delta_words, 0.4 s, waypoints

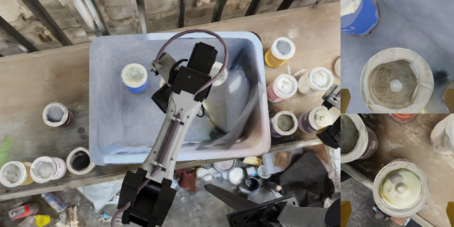R 438 758 128, -21 96 19, 68 0 73, 94. L 12 793 226, -22 94 27, 74 -2 67, 94. Camera 885, 0 98 19, 100 0 0

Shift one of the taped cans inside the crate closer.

R right 0 tipaway 0 L left 6 down 23 away 6 tipleft 1
